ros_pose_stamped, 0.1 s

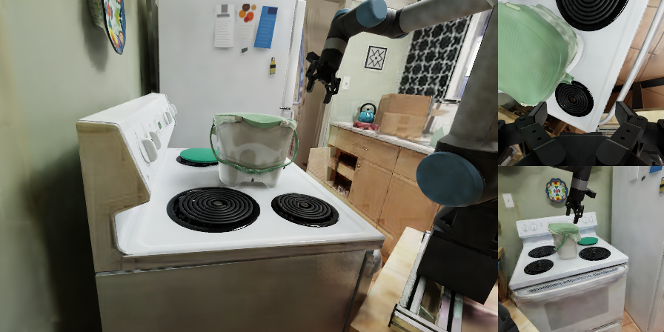R 491 -6 307, -3 40 -92, -34 -87 -36, 85. Camera 91 807 321, 61 -73 -32, -74 -66 10
pose: {position: {x: 0.4909, y: -0.0055, z: 0.3071}, orientation: {x: -0.965, y: 0.167, z: 0.052, w: 0.196}}
gripper: {position: 0.0850}

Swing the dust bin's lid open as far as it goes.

pose: {position: {x: 0.5961, y: -0.0097, z: 0.2952}, orientation: {x: -0.942, y: 0.034, z: 0.086, w: 0.323}}
